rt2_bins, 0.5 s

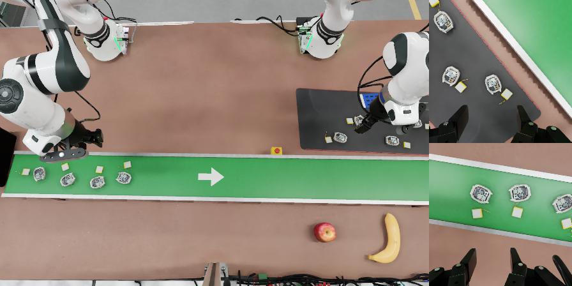R 580 -398 256, -3 1 -100, 16 -99 -2, 49. L 485 544 198, -1 3 -100, 75 -67 -2, 67. Camera 859 22 1055, -33 -1 -94, 0 100 -2

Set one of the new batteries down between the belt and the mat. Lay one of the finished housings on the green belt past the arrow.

0 139 158 82 127 127 138 114 118 131 73 127 128 162 66
